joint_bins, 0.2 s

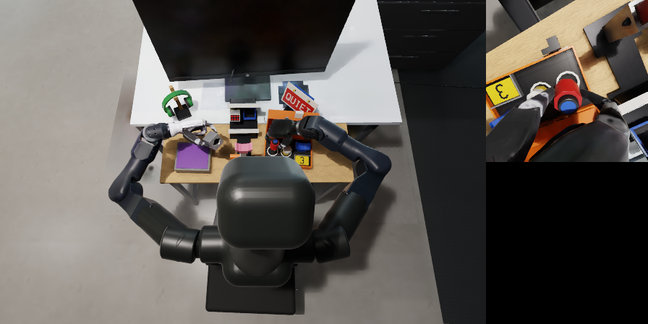R joints -60 -47 59 -3 -10 -14 36, 399 -97 106, -19 9 -98, 47 88 -1, 33, tips 16 92 172, 17 141 186, 0 92 117, -19 97 119, -36 103 117. L joints -41 53 -32 7 -42 -3 -50, 376 150 219, -60 -78 -17, 79 -61 -3, 45, tips -4 88 165, -3 150 177, 10 97 113, 24 100 112, 41 104 109. Camera -16 19 1138, 31 1 -95, 0 -100 -1

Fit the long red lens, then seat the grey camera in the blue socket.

125 127 130 133 137 124 128 0 128 128 128 128 128 128 128 128 128 128 128 128 128 128 128 128 128 128 128 128 128 128 0 128 128 128 128 128 128 128 128 128 128 128 128 128 128 128
